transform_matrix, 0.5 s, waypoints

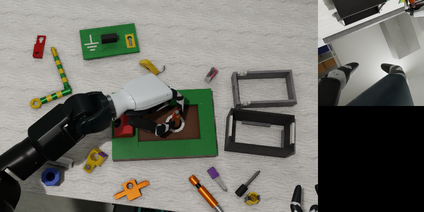R 350 -257 221, 94 30 -18, -21 89 40, 39, tips -6 63 201, 1 116 198, -12 80 139, -35 88 135, -57 99 133. L 492 -2 84, -33 -62 -71, 85 -53 7, 16, tips -15 90 186, -7 160 172, 5 111 123, 28 117 119, 51 127 115. Camera 196 -3 1006, 33 5 -94, 14 -99 0
right matrix: -0.282 -0.208 0.937 0.350 0.338 0.892 0.300 -0.257 -0.898 0.402 -0.181 0.221; gripper: 0.039; thumb: -0.006 0.063 0.201; index: 0.001 0.116 0.198; middle: -0.012 0.080 0.139; ring: -0.035 0.088 0.135; little: -0.057 0.099 0.133
left matrix: 0.416 0.847 -0.332 0.492 0.579 -0.528 -0.622 -0.002 -0.701 0.067 -0.710 0.084; gripper: 0.016; thumb: -0.015 0.090 0.186; index: -0.007 0.160 0.172; middle: 0.005 0.111 0.123; ring: 0.028 0.117 0.119; little: 0.051 0.127 0.115

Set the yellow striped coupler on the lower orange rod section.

right matrix: -0.493 -0.161 0.855 0.327 -0.107 0.987 0.124 -0.191 -0.863 -0.030 -0.504 0.072; gripper: 0.044
left matrix: 0.410 0.848 -0.335 0.492 0.581 -0.526 -0.621 -0.001 -0.703 0.060 -0.708 0.082; gripper: 0.000; index: -0.007 0.159 0.172
